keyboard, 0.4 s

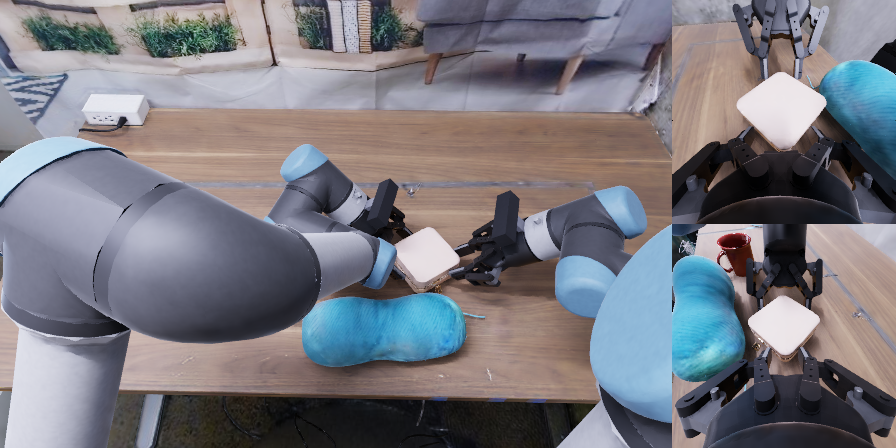R 234 726 435, -59 79 18, 30 0 95, 42. L 137 758 465, 69 69 -22, -30 -1 -95, 85. Camera 795, 0 81 58, 100 0 0

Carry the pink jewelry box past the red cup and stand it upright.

R> r28 L> r27
